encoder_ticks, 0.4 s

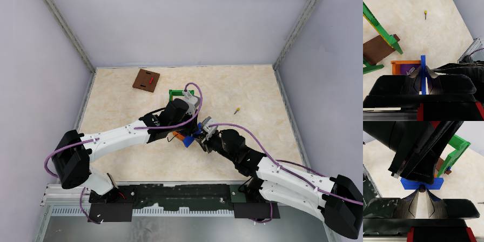R joints 50 51 19 14 1 -2, 211 -69 143, 63 71 -32, 75 -66 1, 20. L joints -54 91 63 -10 1 -21, 251 -60 154, 45 -65 -61, -62 -72 31, 13. Camera -108 -19 862, 48 3 -88, 0 -100 -3
2611,2630,2266,2207,2065,2030,20,1431,3086,2769,1935,2056,1806,13

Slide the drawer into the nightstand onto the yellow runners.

2539,2634,2260,2215,1988,2259,15,1438,3086,2769,1932,2061,1811,1
